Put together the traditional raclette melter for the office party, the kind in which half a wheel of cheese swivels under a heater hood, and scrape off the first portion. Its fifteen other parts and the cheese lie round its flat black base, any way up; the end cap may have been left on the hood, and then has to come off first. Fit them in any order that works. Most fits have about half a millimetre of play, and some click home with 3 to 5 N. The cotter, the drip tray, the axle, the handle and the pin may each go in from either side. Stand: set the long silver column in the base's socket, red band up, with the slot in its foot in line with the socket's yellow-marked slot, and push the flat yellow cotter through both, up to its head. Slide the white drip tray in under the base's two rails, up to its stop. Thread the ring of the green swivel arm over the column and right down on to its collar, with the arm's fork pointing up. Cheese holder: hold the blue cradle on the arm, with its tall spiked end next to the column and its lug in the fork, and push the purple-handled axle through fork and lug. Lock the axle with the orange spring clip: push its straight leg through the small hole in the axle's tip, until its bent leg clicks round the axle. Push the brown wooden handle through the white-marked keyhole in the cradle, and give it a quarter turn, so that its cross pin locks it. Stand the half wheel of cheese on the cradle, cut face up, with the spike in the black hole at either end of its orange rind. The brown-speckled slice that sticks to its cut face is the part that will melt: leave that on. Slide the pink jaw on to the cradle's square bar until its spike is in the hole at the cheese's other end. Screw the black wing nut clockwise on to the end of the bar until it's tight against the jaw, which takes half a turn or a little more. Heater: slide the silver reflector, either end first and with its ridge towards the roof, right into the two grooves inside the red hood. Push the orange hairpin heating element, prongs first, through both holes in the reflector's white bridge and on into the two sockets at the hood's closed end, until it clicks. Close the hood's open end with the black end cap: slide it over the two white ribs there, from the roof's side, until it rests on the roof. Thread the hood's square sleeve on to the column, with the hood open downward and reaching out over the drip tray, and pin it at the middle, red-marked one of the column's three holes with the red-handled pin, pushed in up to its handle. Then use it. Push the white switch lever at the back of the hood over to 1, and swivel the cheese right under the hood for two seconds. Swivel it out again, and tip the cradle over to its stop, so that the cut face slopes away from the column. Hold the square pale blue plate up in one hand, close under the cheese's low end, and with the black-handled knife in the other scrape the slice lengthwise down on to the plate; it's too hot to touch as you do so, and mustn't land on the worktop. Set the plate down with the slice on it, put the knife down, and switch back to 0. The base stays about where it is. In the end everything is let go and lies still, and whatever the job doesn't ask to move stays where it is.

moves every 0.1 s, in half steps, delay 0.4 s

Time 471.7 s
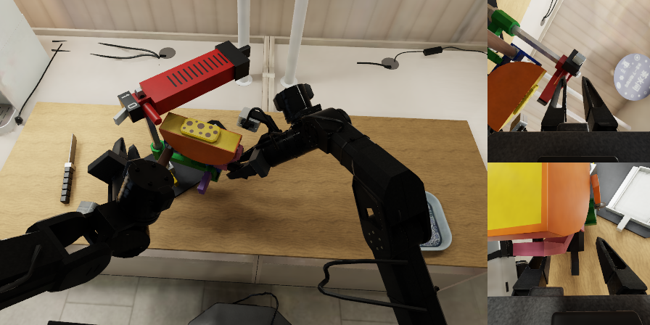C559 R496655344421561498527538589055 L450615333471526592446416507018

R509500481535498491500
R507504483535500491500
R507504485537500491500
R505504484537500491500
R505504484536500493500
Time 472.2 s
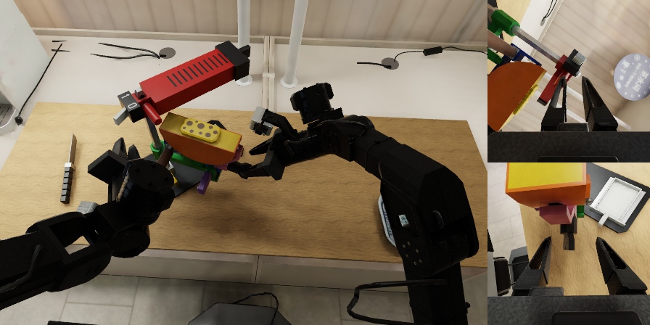C559 R503650344425564517530511595055 L450615333471526592446416507018

R505504484536498493500
R505506486537498491500
R503506486537500491500
R501506484535500491500
R501504484535500491500
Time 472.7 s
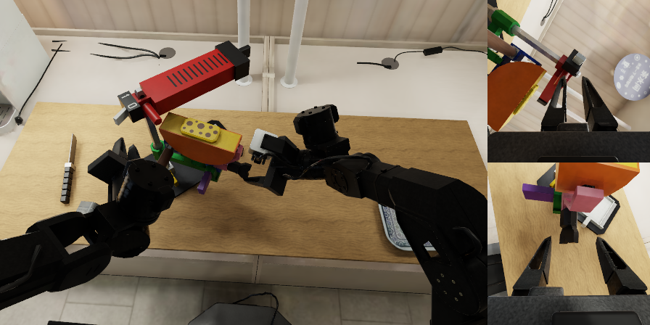C559 R505651343429560537530479593055 L450615333471526592446416507018

R501504486538500493500
R501508488538498493500
R501514488535498491500
R499512490535500491500
R499516488533500490500
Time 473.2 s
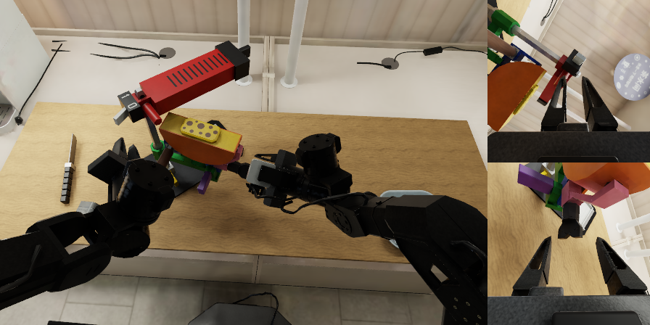C559 R506652341434549556528447580055 L450615333471526592446416507018

R497516490533500492500
R496514494533500492500
R496514496530500492500
R494512498526500494500
R496510498514500497500
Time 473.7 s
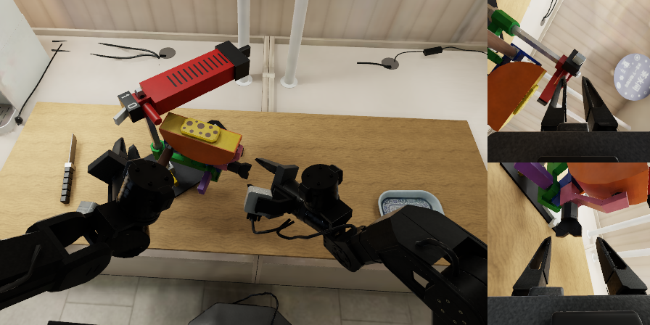C559 R506651340437531571523421556055 L450615333471526592446416507018

R496510498
R498504498
hold
hold
hold
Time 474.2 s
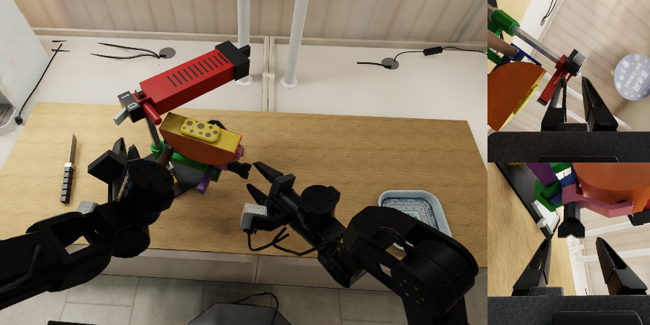C559 R505653340438519576520410538055 L450615333471526592446416507018

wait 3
R493502509
R489504515502500502500
R487504517
R489508515500502502500
R489502515
R489504513500500504500
R489504513
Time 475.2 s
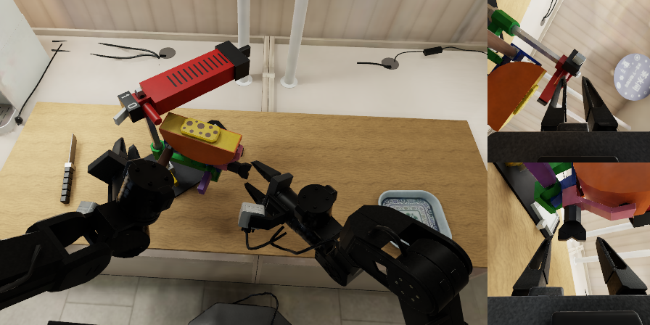C559 R504654341438518576520409537055 L450615333471526592446416507018

R491506511
R494502506
hold
hold
hold
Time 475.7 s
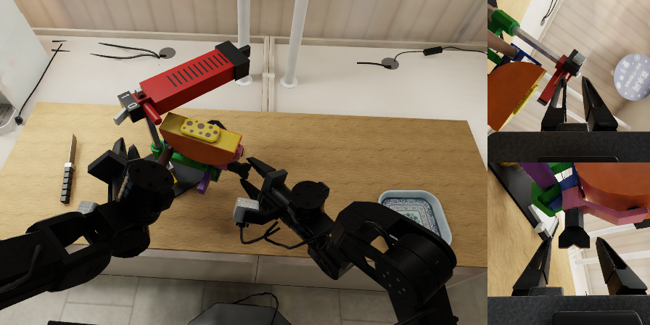C559 R502654344438516577522409536055 L450615333471526592446416507018

R500502500500502500472
R500502500500502500472
R498502498500500500485
R500502500500500500490
R500502500500500500490
